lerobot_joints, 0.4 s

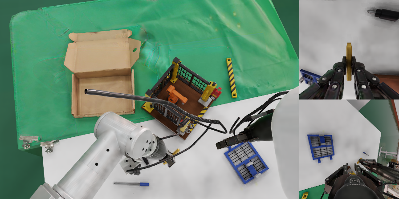R joints 65 58 -150 105 -90 59 109, 249 -76 148, -4 56 -83, -19 81 56, 30. L joints -60 -43 145 -97 -68 72 112, 243 93 57, -10 -37 -92, 84 46 -28, 10. Camera 148 184 988, 33 -5 -94, -15 -99 0
{"right_j1.pos": 65.0, "right_j2.pos": 58.0, "right_j3.pos": -150.0, "right_j4.pos": 105.3, "right_j5.pos": -90.2, "right_j6.pos": 58.7, "right_j7.pos": 108.5, "right_grip.pos": 26, "left_j1.pos": -59.8, "left_j2.pos": -43.1, "left_j3.pos": 144.9, "left_j4.pos": -97.0, "left_j5.pos": -68.0, "left_j6.pos": 71.9, "left_j7.pos": 111.9, "left_grip.pos": 9}

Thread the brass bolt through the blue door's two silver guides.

{"right_j1.pos": 65.0, "right_j2.pos": 58.0, "right_j3.pos": -150.0, "right_j4.pos": 105.3, "right_j5.pos": -90.2, "right_j6.pos": 58.7, "right_j7.pos": 108.6, "right_grip.pos": 26, "left_j1.pos": -57.5, "left_j2.pos": -41.0, "left_j3.pos": 141.7, "left_j4.pos": -94.2, "left_j5.pos": -73.1, "left_j6.pos": 67.9, "left_j7.pos": 109.9, "left_grip.pos": 0}
